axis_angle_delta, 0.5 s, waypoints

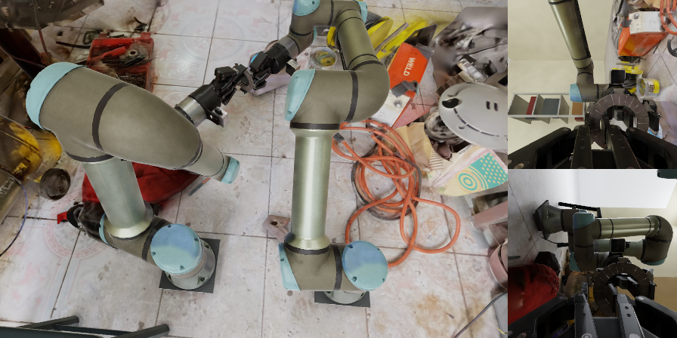R 498 108 308, -80 60 0, 0 0 100, 31. L 483 120 375, 80 -60 1, 1 -1 -100, 17. Camera -162 43 1042, 45 2 -89, 8 -100 2

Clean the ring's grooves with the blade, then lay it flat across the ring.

right position: 0.9 -3.0 -3.3; rotation: -0.80 -0.10 -0.59 14.0; gripper: 3.1
left position: -1.0 3.5 1.7; rotation: 0.02 0.10 0.99 4.7; gripper: 0.0
